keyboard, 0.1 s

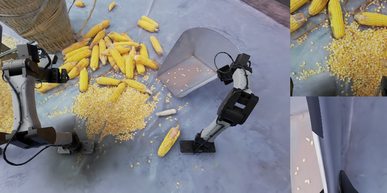R 478 810 574, -2 86 52, 48 46 -75, 4. L -425 650 443, 0 89 46, 100 0 0, 98. Camera 972, 1 89 46, 100 -1 0

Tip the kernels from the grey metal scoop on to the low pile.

R> x4
